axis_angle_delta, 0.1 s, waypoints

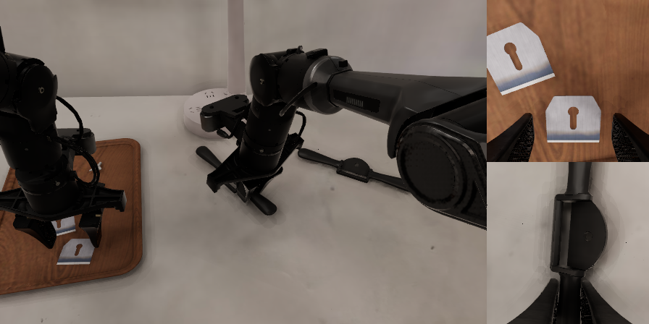R 463 -33 23, 16 16 -97, 61 -79 -3, 16. L 363 207 32, 4 0 -100, 2 -100 0, 55. Camera -5 -20 468, 77 -1 -64, -1 -100 0

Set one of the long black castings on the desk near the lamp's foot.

right position: 0.6 0.8 0.0; rotation: 0.12 -0.95 0.30 1.4; gripper: 1.0
left position: 0.0 0.0 0.1; rotation: -0.28 -0.96 -0.09 0.4; gripper: 5.4
